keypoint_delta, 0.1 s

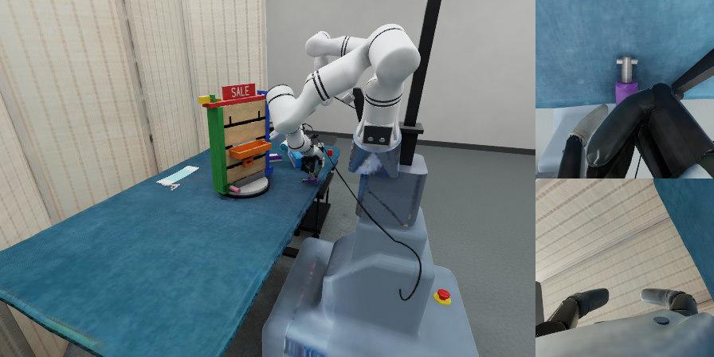R -16 308 1305, -65 -9 75, -39 89 -23, 34, tips -3 93 125, -15 122 151, -15 87 76, -34 79 72, -51 80 66. L 189 450 1051, 20 97 -11, 46 1 89, 40, tips 3 89 127, 20 126 151, 21 87 84, 37 78 73, 54 80 67. Camera 486, 0 40 92, 100 1 0

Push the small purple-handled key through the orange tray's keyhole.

R500500500502495501497506498t500500500i500500500 L502508498504499506498499495t500500500i500500500r500500500
